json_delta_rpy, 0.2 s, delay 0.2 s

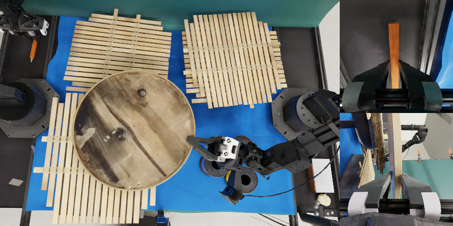R -122 -51 231, 23 97 9, -3 -9 100, 10. L 264 493 28, -1 0 -100, -2 -100 0, 12. Camera -184 28 791, 23 -5 -97, 2 -100 5

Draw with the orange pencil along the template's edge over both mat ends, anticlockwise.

{"right": {"position": {"x": -13.9, "y": 17.7, "z": -7.5}, "rotation": {"roll": 0.1, "pitch": -0.1, "yaw": 4.2}, "grip": 0.00}, "left": {"position": {"x": -1.5, "y": 0.1, "z": 7.7}, "grip": 0.00}}
